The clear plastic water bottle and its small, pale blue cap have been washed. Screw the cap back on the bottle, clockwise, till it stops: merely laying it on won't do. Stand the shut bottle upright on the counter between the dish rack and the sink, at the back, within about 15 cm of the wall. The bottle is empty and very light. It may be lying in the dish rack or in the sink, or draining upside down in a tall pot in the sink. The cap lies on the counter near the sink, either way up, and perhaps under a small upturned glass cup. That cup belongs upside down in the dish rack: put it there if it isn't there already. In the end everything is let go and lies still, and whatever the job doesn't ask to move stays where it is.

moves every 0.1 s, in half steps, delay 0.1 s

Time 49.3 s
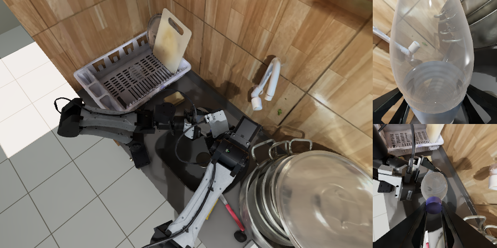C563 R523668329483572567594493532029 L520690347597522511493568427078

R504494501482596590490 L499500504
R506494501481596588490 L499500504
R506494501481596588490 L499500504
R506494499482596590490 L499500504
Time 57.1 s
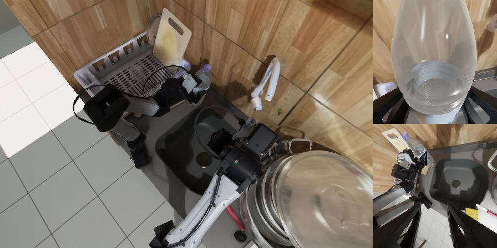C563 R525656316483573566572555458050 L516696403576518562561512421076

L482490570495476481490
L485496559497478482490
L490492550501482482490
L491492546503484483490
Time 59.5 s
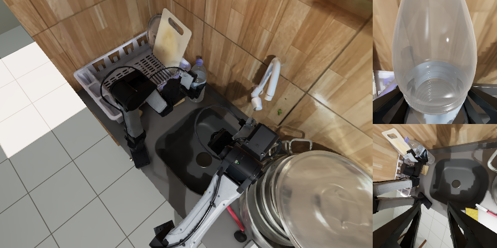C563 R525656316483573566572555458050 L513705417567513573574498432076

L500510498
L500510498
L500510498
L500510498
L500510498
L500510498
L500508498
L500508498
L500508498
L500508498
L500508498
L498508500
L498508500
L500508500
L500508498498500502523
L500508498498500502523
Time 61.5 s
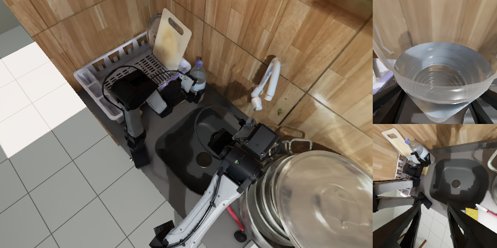C563 R525656316483573566572555458050 L511714416564524573575500434098

L496432488508504489500
L477422469501502496500
L477440469
L468480461485502510500
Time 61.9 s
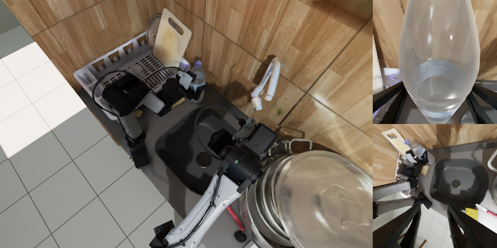C563 R525656316483573566572555458050 L510701415566515574575500433098

L468530461475502520500
L463536457471502523500
L472530466478502518500
L477534471478502518500
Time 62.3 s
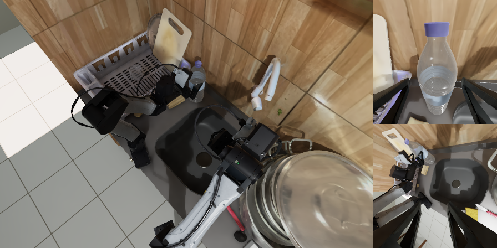C563 R525656316483573566572555458050 L505695410566519573574500433098

L480536475478502518500
L480524475482502513500
L482510478487500510500
L485504484489500508500
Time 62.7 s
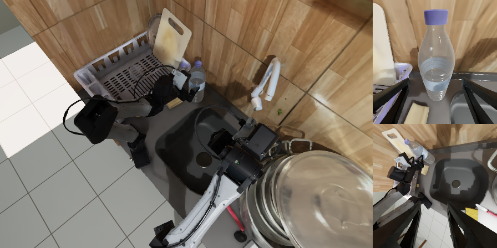C563 R525656316483573566572555458050 L502698406564529571574500433098

L488504486489500508500
L488498488491500505500
L490492487493500505500
L493494491494500503500
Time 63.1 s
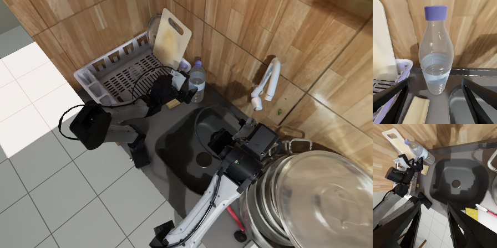C563 R525656316483573566572555458050 L500698404563534570574500433098

L497496496
hold
hold
L502494502
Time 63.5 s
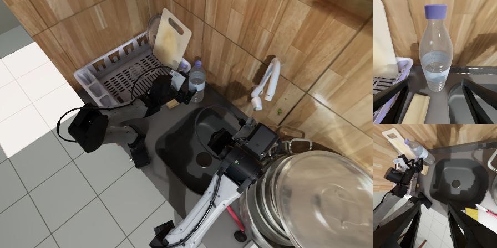C563 R525656316483573566572555458050 L499698403563536569574500433098

L502494502
L502494502
L500496500
hold
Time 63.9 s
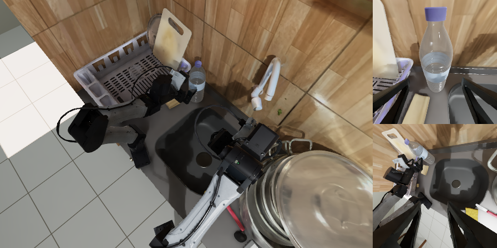C563 R525656316483573566572555458050 L500697403563536569574500433098

hold
hold
hold
hold
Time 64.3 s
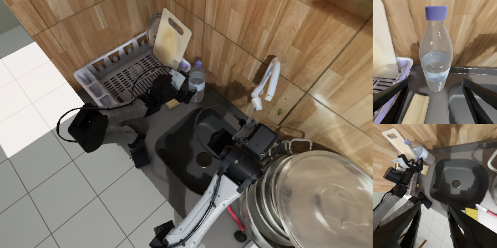C563 R525656316483573566572555458050 L500698403562536569574500433098

hold
hold
hold
hold
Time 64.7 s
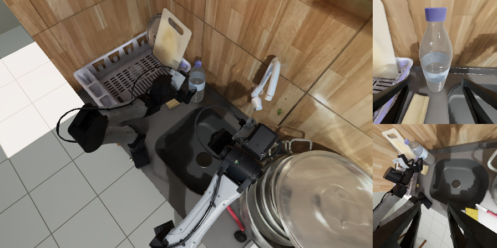C563 R525656316483573566572555458050 L500697403563536569574499433098

hold
hold
hold
hold
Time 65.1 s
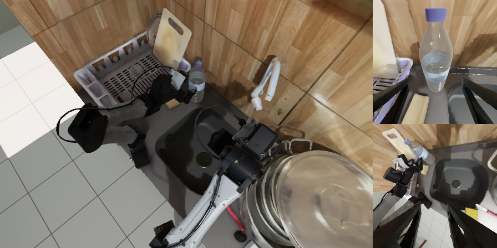C563 R525656316483573566572555458050 L500697403563536569574499433098

hold
hold
hold
hold
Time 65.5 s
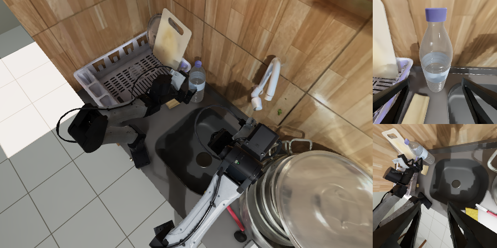C563 R525656316483573566572555458050 L500697403563536569574499433098

done
